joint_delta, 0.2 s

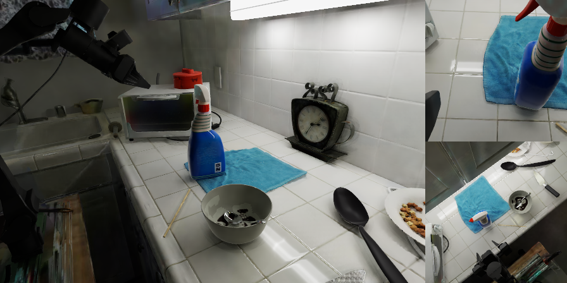R joints -1 83 111 -69 1 -1, 355 -7 286, 76 -2 -65, -1 -100 2, 86. Camera 180 -682 388, 45 80 -38, 86 -51 -5

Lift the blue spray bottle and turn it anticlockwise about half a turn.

R500490472527507505500
